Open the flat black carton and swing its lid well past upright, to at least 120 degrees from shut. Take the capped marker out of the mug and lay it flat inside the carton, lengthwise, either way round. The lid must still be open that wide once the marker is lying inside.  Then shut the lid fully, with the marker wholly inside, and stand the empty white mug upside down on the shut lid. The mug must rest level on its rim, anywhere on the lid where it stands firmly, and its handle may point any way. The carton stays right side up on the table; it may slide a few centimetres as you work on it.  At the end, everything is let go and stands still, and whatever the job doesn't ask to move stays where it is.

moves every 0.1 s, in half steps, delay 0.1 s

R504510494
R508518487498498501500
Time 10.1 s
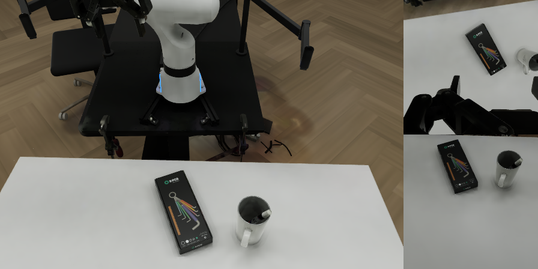C546 R460582394514599497597485483088e479525512

R517540470496494501492
R527560456496490501492
R522552462496490501494
R526558459496490501493
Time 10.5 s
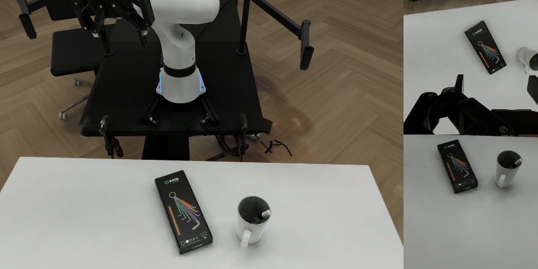C546 R463588390513599496598486486080e479524511

R526562454494488502493
R529564451494488502495
R532572448494486502493
R533574445494486502493
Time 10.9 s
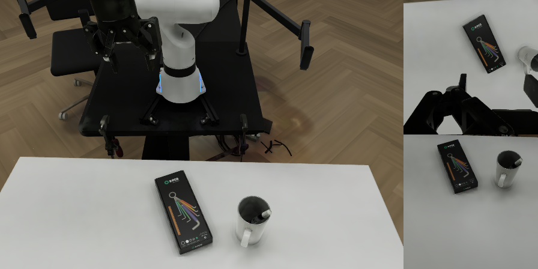C546 R467597384512599494599488491072e478522506

R533574445494486502493
R533574445496486501493
R533576444496486501493
R531572444494486500495
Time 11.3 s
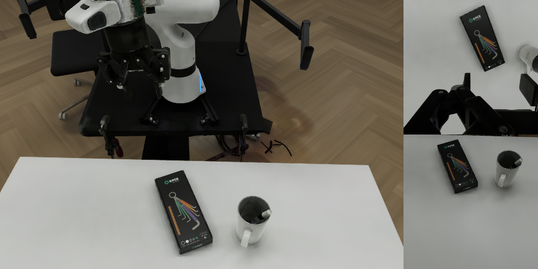C546 R471609376511599493599489497058e478520499

R531574444494486500493
R533576444494486502493
R532572446494486502493
R533574444494486502492
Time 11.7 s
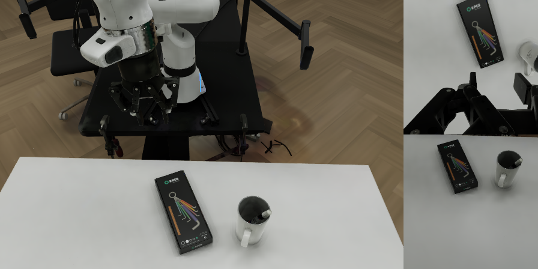C546 R476620369510599491599490504051e478519489

R533576444494486502492
R531574444496486501494
R533576444496486501493
R532576442494486502493
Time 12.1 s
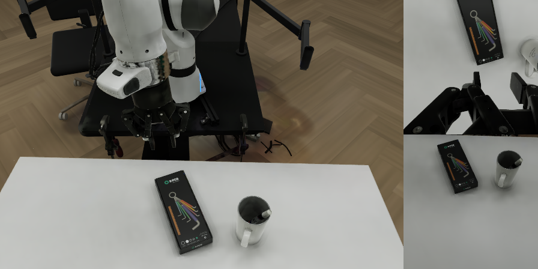C546 R481631362509599489599492510041e479518478

R531572440494486502495
R532572435494486502493
R531572433494486500493
R531570433496486499493
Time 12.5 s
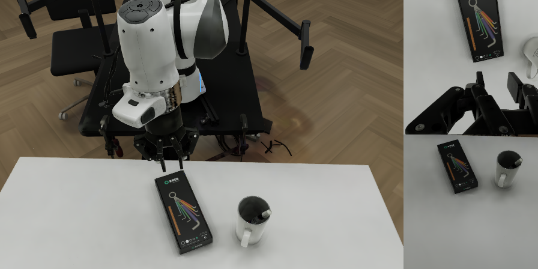C546 R485642355509599487598493516028e480519467

R531574432496486501493
R532576429494486502492
R532574431494486502495
R532576431494486502493
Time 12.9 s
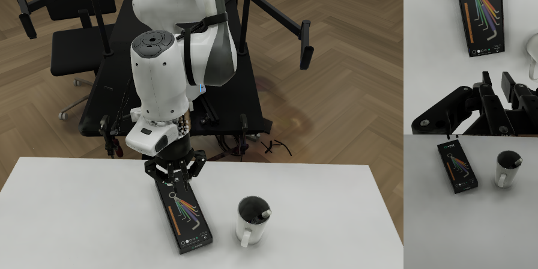C546 R490653348509599486597495523021e483523454

R532576429494486502493
R532574429494488502494
R532576429494488502492
R534578428494486502492
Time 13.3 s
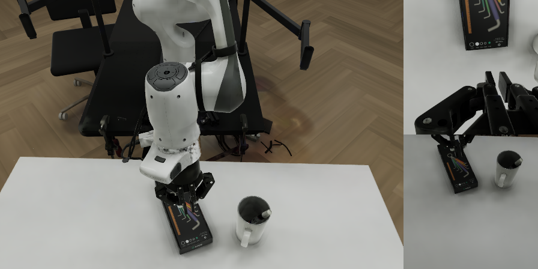C546 R494664341508598485596497528014e486528442

R532576431494486502492
R529582434494488500494
R525582440494490500494
R521580446494490500495
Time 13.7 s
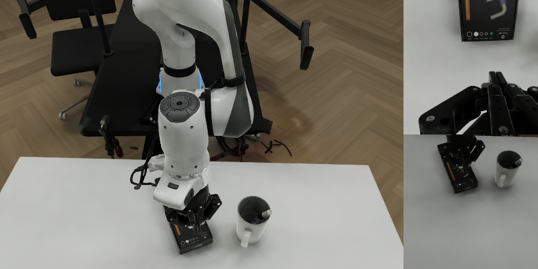C546 R499676334508598483594499534000e488535431

R514558457496492499500
R511550464496494499500
R506540468
R505536473
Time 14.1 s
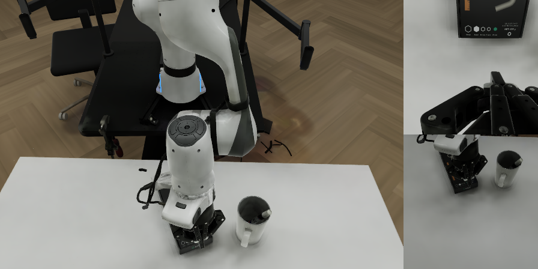C546 R501685331507598482593500537000e490541424

R504532475
R503528478
R503522480
R501518480
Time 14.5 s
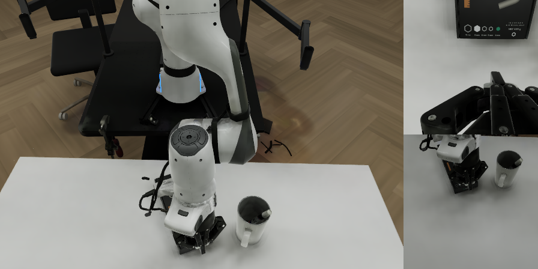C546 R501690330507598482593500537000e490545421

R500518483
R500518483
R498520484
R500514483
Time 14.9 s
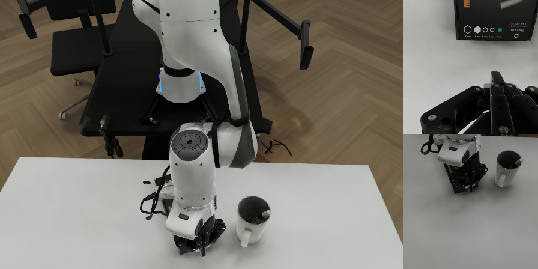C546 R501692330507598482593500537000e490546419

R500508483
R501504485
R501500485
R499500485
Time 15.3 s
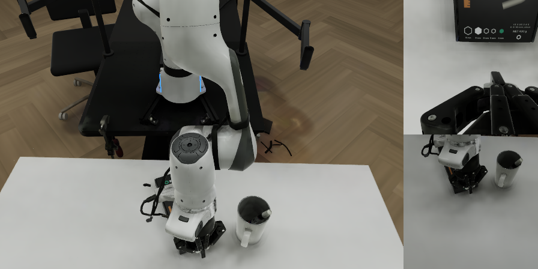C546 R501693329507598482593500537000e490547418

R500500487
R499500492
hold
hold
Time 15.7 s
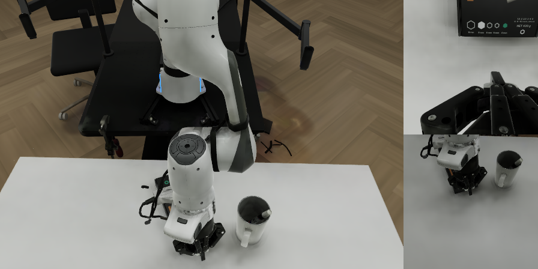C546 R501693327508598481593500537000e489548418

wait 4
R499506503
R499514504
R498530507
R499544509498500501500
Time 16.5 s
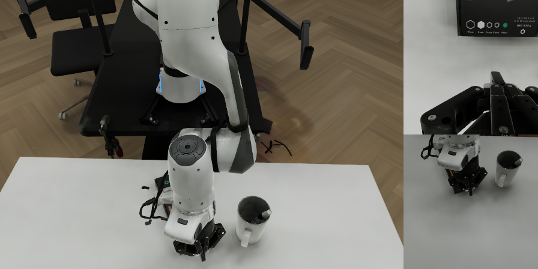C546 R501695328508598481593500538000e489549416

R498552511
R497554514
R492542520
R491528522503500501500
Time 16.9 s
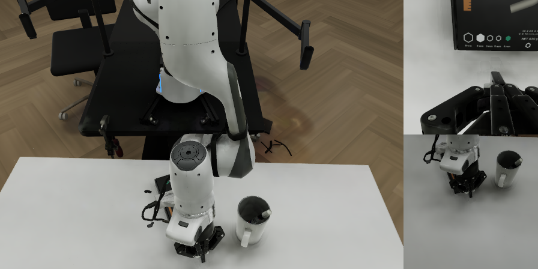C546 R501702330508598480593500537000e489552414

R489512527
R488502532505500502500
R486496537507500502500
R485494541508500504500
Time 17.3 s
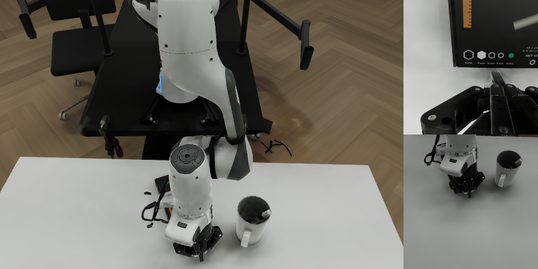C546 R500705332508598482593500537000e489554413

R482490545510500503500
R481486547510500505500
R481478547510498505500
R480474550513498506500
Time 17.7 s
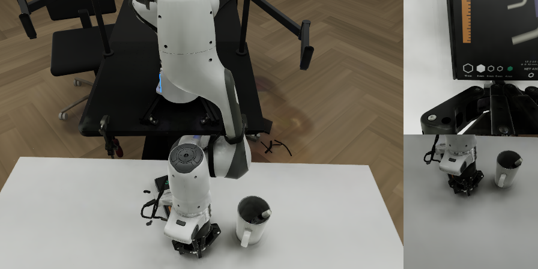C546 R499706335507598484593500537000e489553413

R483468548513498506500
R483462548515498507500
R483458548515498507500
R485454548517500507500
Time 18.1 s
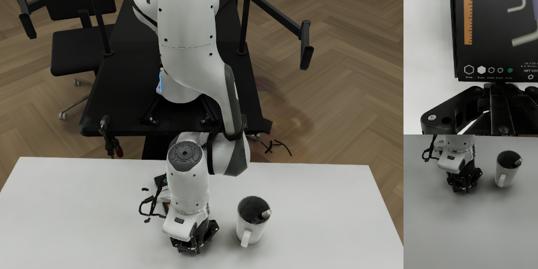C546 R498703337506599487593499538000e490551415

R485452548518500508500
R483450548519502510500
R483446548521502511500
R485444548523502511500
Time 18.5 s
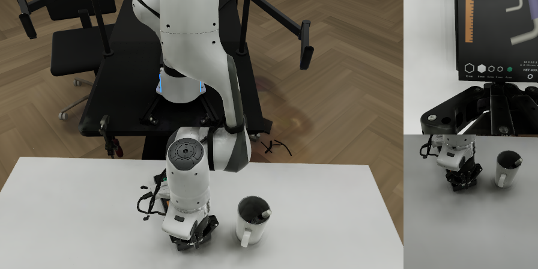C546 R497699339504600493592499539000e491547418

R483438548526502512500
R483434547528504513500
R481428547529504515500
R481424547529504515500
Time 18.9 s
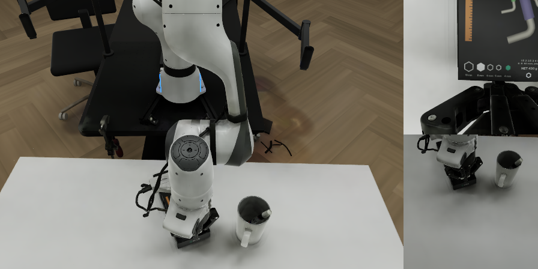C546 R496691342500600504592498539000e493543422

R477412555527504516500
R473402561524504515500
R468388575522504513500
R462376588519504512500
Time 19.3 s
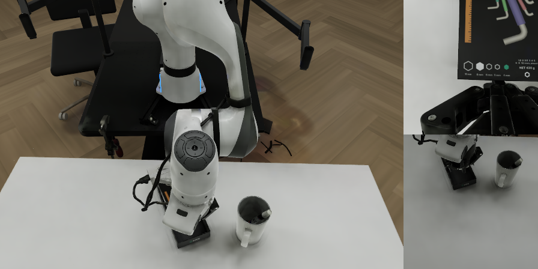C546 R494680347496599515592498540000e492538428

R455370606517504513500
R452368620517506513500
R462402601513506512500
R462410607513506512500
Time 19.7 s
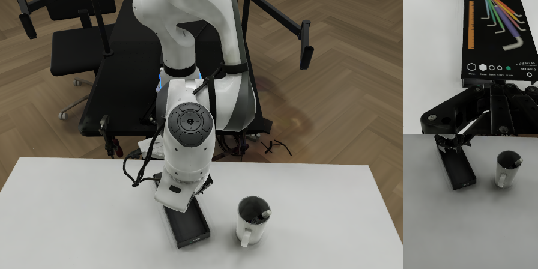C546 R489664357493597522592498539000e489530439

R458414619515504512500
R454422625517504511500
R453428623515504512500
R455436618513504512500
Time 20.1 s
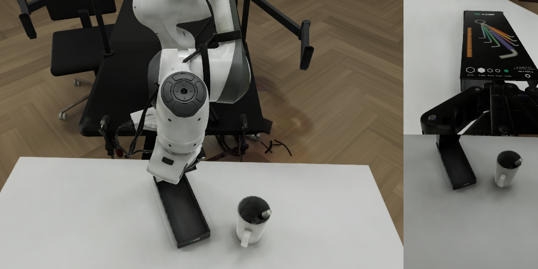C546 R484654370490595530592497539000e486524450

R455448618513504512500
R454456621513504512500
R454464621512504510500
R452472621512506510500
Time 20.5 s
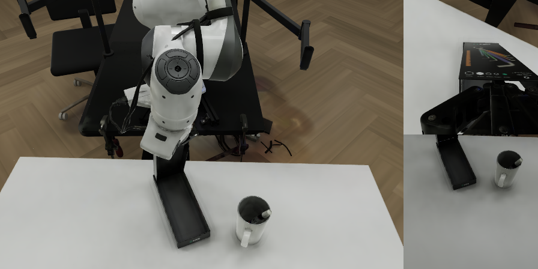C546 R479649385487592537592497540000e482521460

R451476622512506510500
R450480620513504512500
R449488618511504513500
R451496618511504513500
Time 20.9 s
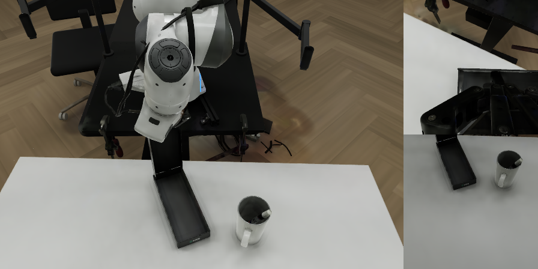C546 R474648397485589542592497539000e479519467

R452500615510504511500
R453508613510504511500
R454512608510504511500
R461510593508504510500
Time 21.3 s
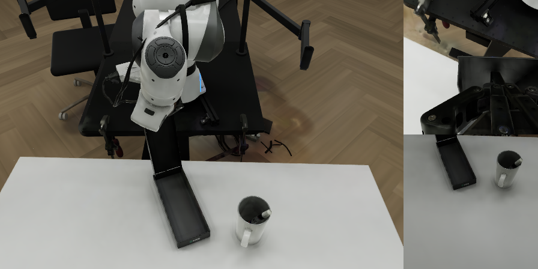C546 R468650410482586548592497539000e477518473

R466510582508504510500
R470510570505504509500
R473510561503504509500
R475506549501504508500
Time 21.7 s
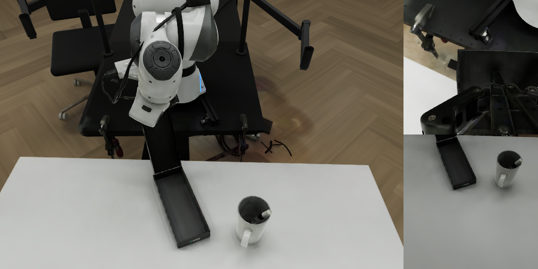C546 R465653419481583552592496539000e477518476

R479506542501504508500
R481506535499504509500
R482506532498504507500
R481506530498504507500
